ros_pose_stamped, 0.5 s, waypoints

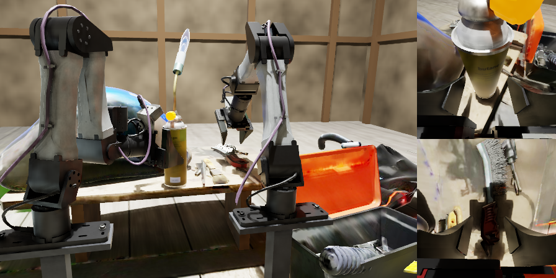R 486 -265 78, 63 4 -78, 6 -100 0, 64. L 282 -20 88, 51 -86 -11, -86 -51 -1, 87. Camera -601 72 336, 95 -22 -22, -22 -97 1
right_pose: {position: {x: 0.4858, y: -0.2654, z: 0.0776}, orientation: {x: -0.942, y: -0.029, z: -0.334, w: 0.012}}
right_gripper: {position: 0.0636}
left_pose: {position: {x: 0.2815, y: -0.0204, z: 0.0880}, orientation: {x: 0.645, y: -0.370, z: 0.582, w: 0.330}}
left_gripper: {position: 0.0865}

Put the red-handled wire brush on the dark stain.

right_pose: {position: {x: 0.4900, y: -0.2690, z: 0.0220}, orientation: {x: -0.943, y: -0.028, z: -0.332, w: 0.013}}
left_pose: {position: {x: 0.2447, y: 0.0324, z: 0.1074}, orientation: {x: 0.727, y: -0.397, z: 0.474, w: 0.297}}
left_gripper: {position: 0.0870}
